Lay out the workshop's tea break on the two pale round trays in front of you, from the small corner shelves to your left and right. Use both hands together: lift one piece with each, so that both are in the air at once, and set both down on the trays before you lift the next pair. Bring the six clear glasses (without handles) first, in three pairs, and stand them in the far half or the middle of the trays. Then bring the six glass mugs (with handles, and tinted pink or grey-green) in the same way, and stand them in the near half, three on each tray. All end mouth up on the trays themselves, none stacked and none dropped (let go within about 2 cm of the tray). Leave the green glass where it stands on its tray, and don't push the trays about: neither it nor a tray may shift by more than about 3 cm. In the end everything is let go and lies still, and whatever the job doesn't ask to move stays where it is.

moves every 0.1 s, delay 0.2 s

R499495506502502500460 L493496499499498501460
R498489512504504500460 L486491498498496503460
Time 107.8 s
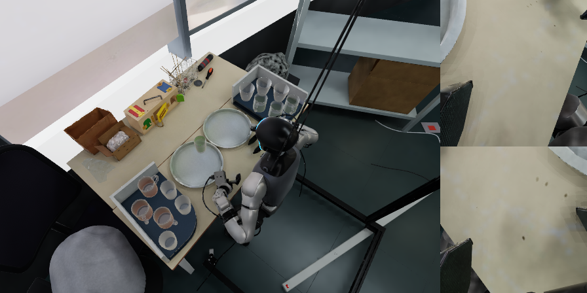C558 R536785422434561456479541589080e603753420 L511783381533540585585448491080e517755305

R496479524508507500460 L471482497497492506460
R493471532510509501476 L461474496496489509478
R491467541512511500489 L453469494495487510490
R491466545512513500500 L451466492495485511500
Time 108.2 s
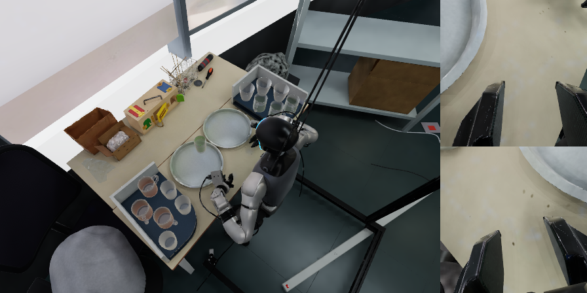C558 R534780430431564467486533593025e602752423 L502778379523545586588453501027e514753305

R491467547512514500500 L450464490496484511500
R492469549512516500500 L449464488496482511500
R492471551513516500500 L450465486496482511500
R492472551513516500500 L451465486496482511500e485476498
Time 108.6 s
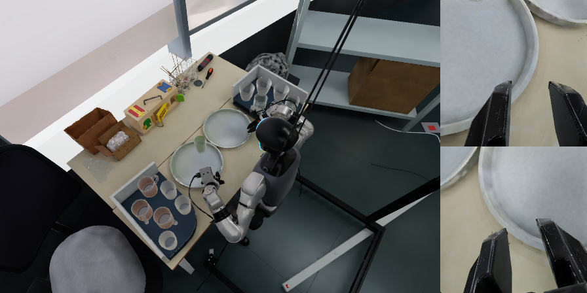C558 R531769444427567486498519598023e598749429 L488768377504552585592464517025e508749305

R494476548511515499500 L456470485497482509500
R496481544509515499500 L460473486499483507500
R499486537508513498500 L467477488500486506500
R499487537508513499500 L466479486500485506500
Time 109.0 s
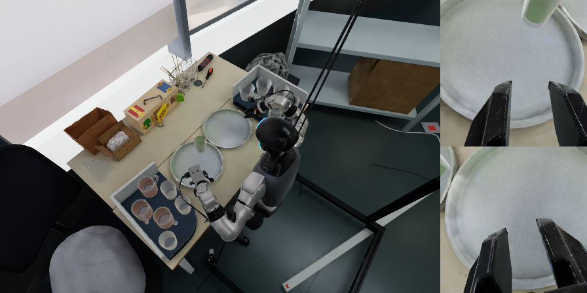C558 R527758459425566508514504599023e592744435 L473758372481557580590477537025e503742305

R499486540508514499500 L464479484500484506500
R500487535507513499500e492486507 L468482485501486505500
R502488536507514499500e492486507 L467483483501485505500
R500487536506514500500 L465483480500483505500
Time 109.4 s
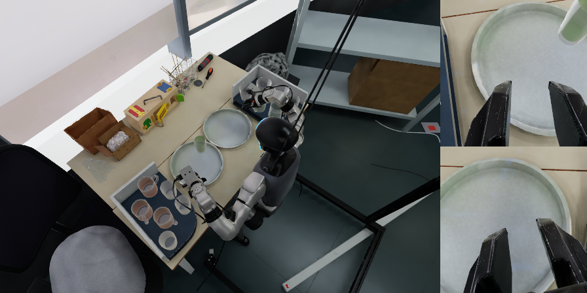C558 R526753473429565528532493595023e587741438 L461753367463557574582483554025e501738305

R499488530505512501500 L469484483500486504500
R502490531505513500500 L469487482500486503500
R502491531505514499500 L467489480500485503500
R502490529505513500500 L469490481499486504500
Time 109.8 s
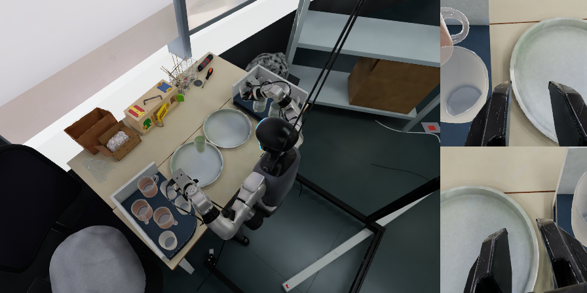C558 R525750482433563540543489590023e583737440 L452750362452556567574485566025e500736305

R503493524504511499500 L473492483499488503500
R503494520504510499500 L477492486499490503500
R501493517504508500500 L479492488499491502500
R502494514503506500500 L482492490499493502500
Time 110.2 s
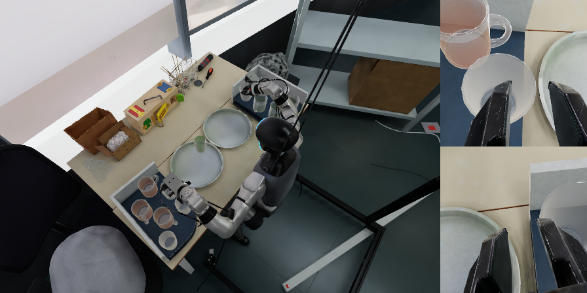C558 R525747491441561552556484582023e579736442 L443749355442557558563487577025e499733306

R502494512503505500500 L486493491500494502500
R501494509503504501500 L488493493500495503500
R500493508503504501500 L489492494500496503500
R500492508502503501500 L489492494499496503500
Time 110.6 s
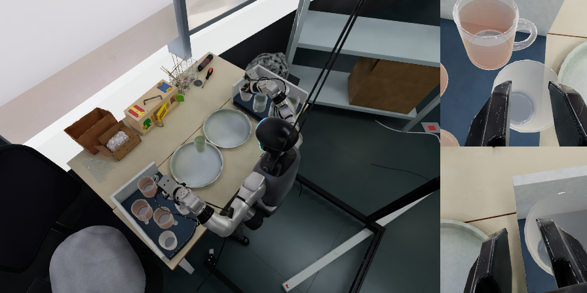C558 R526747495444561557560482578023e576735442 L439749352438558553558488581025e498732307

R500492509502504501500 L489491494500496503500
R501494508502504500500 L489491494500496503500
R501493506503503500500 L491491496500497502500
R500494504e502495501 L494491498500498502500
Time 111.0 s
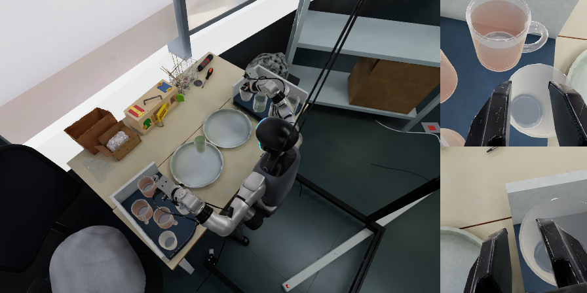C558 R525746497446560560563482575023e575735442 L436750351436559549555490583025e497731307

R500494502 L496491499
R498494500 L497491500501499503500
R498494501 L497491500501499503500
R499494502 L497491500501500503500
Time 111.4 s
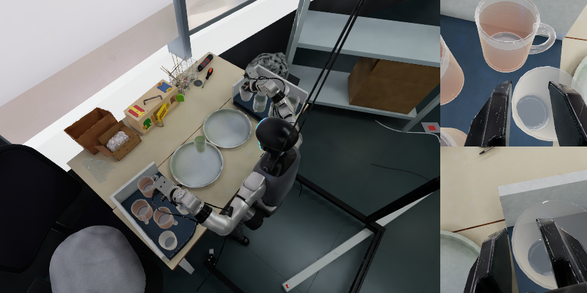C558 R526747498448560561564480574023e575734442 L435749350436560548553490584025e497730307

R500495501 L497492501
R500497500 L498495500
R500498500 L498497499
hold
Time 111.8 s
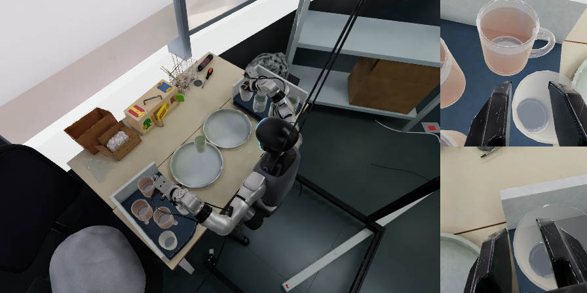C558 R526745498448559562564480574023e575734442 L435748350434558548554491584025e497730307

hold
hold
hold
R497510500498500499500 L497511501499500497500
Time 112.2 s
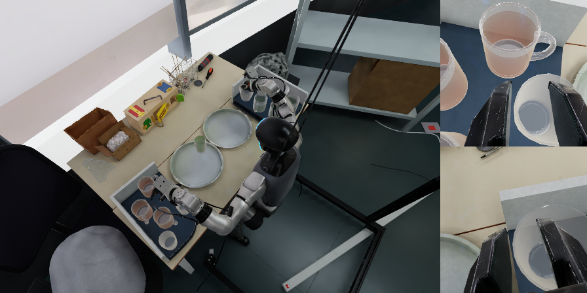C558 R526745498447558562564480574023e575734442 L435747350434558548553491584025e497729307

R494521501496501497500 L494521502497500495500
R495531502495501495500 L494531502496500494500
R498532503496502494500 L496532501496500494500
R500523503498501496500 L498524501497500496500
R501518501 L499518500498500498500
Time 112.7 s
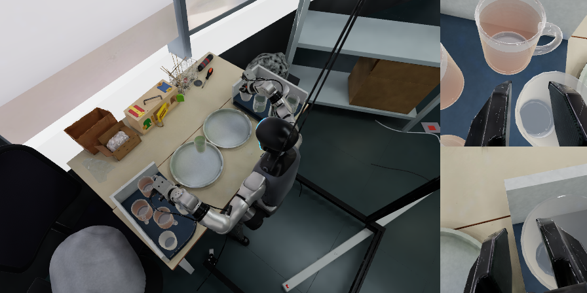C558 R524753498450563559564481575023e573736442 L433755351437562547554491584025e496729308

R501515501 L499513500
R500510501500500499477 L500509500500500500475
R500505501501500500477 L501505500500500499475
R501503501500501499491 L501503500500500499489
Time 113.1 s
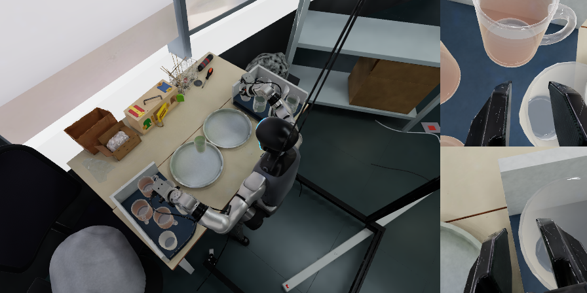C558 R524757498451565558564481575016e573737442 L432759351438564546553491584019e495730309

R501504500500500499493 L501503500499500499491
R501504500499500499493 L501503500499500499491
R500504500499500499493 L501503499499500499491
R501499500 L501497499
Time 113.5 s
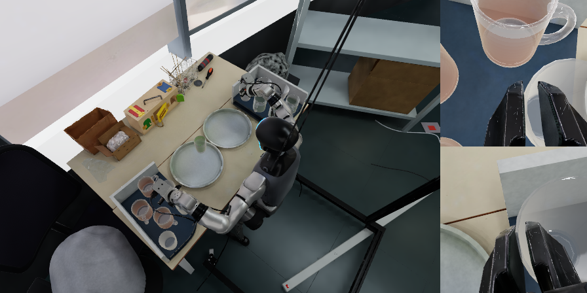C558 R524757499451564559564481574007e573738442 L432760351438563546553491584010e495730309

R501493499 L501492499
R501486499 L501485500
R500479500 L500477501
R500481502 L499480503
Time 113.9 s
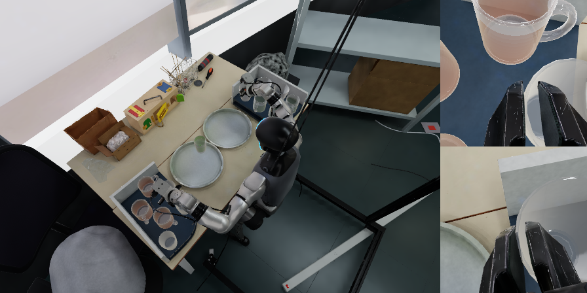C558 R524757498452566557564481575007e572737442 L433759350440566545553492584010e495729309

R501490502 L499486503502500502491
R501496502 L499492503
R500494502 L498493502
R500494502 L498494502
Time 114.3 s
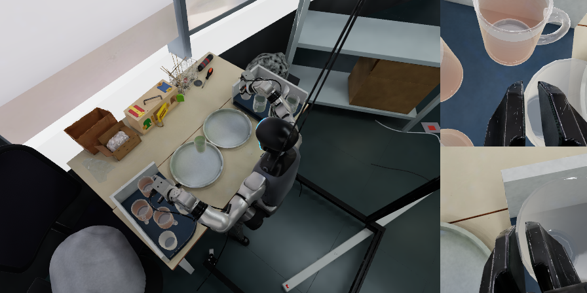C558 R524753498452566557564481575007e572734443 L433756350439566544553492584010e495727309

R500494502 L498494502
R500495502 L498495502
R499495501 L499496502
R499496501 L499497501
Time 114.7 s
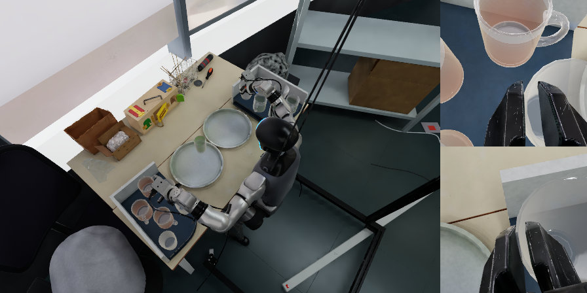C558 R524753498452566558564481575007e572734443 L433755350439565545553492584010e495727309

R500498501
hold
hold
hold
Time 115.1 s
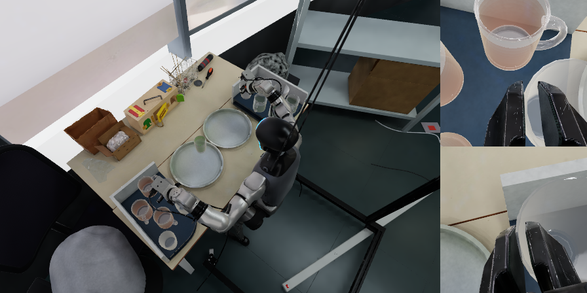C558 R524752498452565558564481575007e572734443 L433754351438564545553491584010e495727309

hold
hold
hold
hold
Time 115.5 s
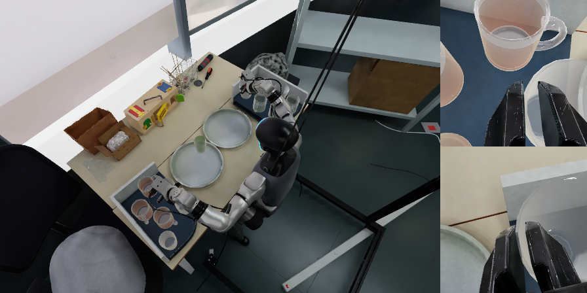C558 R524752498452565558564481575007e572734443 L433754351438564545553492584010e495727309

R494501492500499500494 L502503512503500501491
R488503484500497500493 L503505523505500502491
R480506476500495501494 L505507536505501503491
R475507472499494501493 L506509540503502502491
R474506473500495502494 L506510540502503501491
